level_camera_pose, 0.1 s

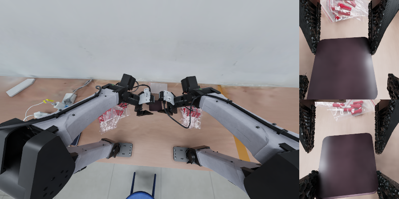R 57 460 173, -79 62 5, 8 2 100, 70. L 6 463 172, 80 60 -8, -7 -4 -100, 94. Camera 573, -1 91 42, 100 1 0
R514615293421562505508502600070 L502616293580560492493496400094

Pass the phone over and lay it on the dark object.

R514615293421562505508502600060 L502615294579561494494498400094
